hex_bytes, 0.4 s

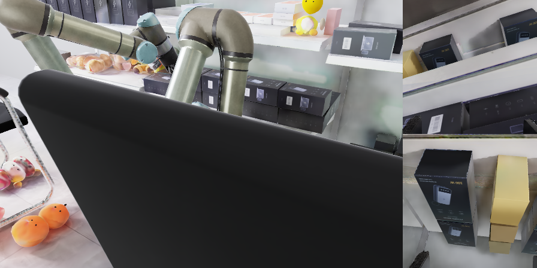R 155 620 1210, 56 61 56, -77 14 62, 87. L -82 428 1376, 41 87 29, -58 0 81, 87. Camera 1012, 0 45 89, 100 0 0

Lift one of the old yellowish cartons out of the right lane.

B409DAAA976F4B18E4010800800800800800800000
